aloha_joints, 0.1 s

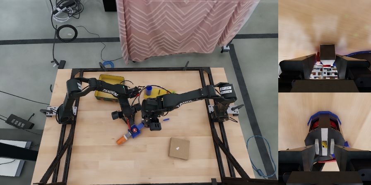R joints 2 108 75 -36 -2 -4, -13 -33 73, -4 36 -93, -100 -9 1, 33. L joints 17 120 68 -34 47 85, -15 79 15, -68 -25 -69, 34 -94 0, 40. Camera -299 27 1019, 43 -1 -90, -2 -100 0
[0.303, 2.092, 1.179, -0.598, 0.815, 1.492, 0.51, 0.030, 1.888, 1.317, -0.629, -0.032, -0.062, 0.42]

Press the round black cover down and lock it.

[0.303, 2.092, 1.179, -0.598, 0.815, 1.492, 0.00, 0.098, 1.908, 1.349, -0.673, 0.136, 0.427, 0.00]
